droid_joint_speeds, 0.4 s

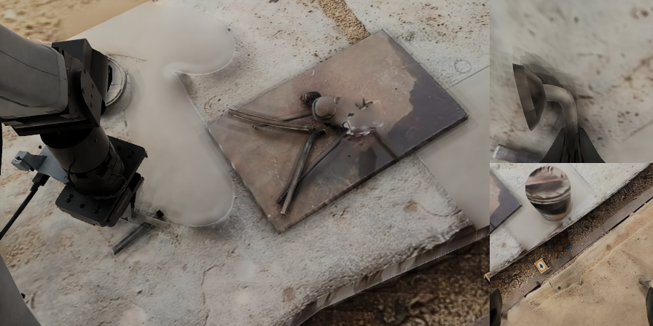R joints -14 78 97 -84 -5 -12, 274 -276 395, 44 -1 -90, -2 -100 1, 98. L joints 14 116 50 -27 0 -62, 272 290 13, -4 -1 -100, 97 -25 -4, 7. Camera -1 -3 701, 45 19 -87, 17 -98 -13

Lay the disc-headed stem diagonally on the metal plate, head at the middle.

[0.00, 0.00, 0.00, 0.00, 0.00, 0.00, 0.00, -0.06, -0.25, 0.04, -0.28, -0.02, -0.06, 1.00]
